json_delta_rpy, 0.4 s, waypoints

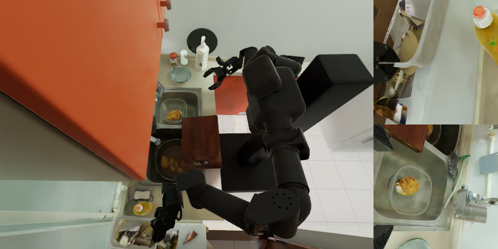R 259 -340 172, 77 21 -60, 26 -97 0, 108. L 492 567 279, 29 57 -77, -95 6 -32, 2. Camera 370 481 1120, 1 -46 -89, -100 -1 0

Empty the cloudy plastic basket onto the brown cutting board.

{"left": {"position": {"x": -6.8, "y": -11.1, "z": 28.3}, "rotation": {"roll": -0.7, "pitch": 1.5, "yaw": 0.3}, "grip": 0.00}}
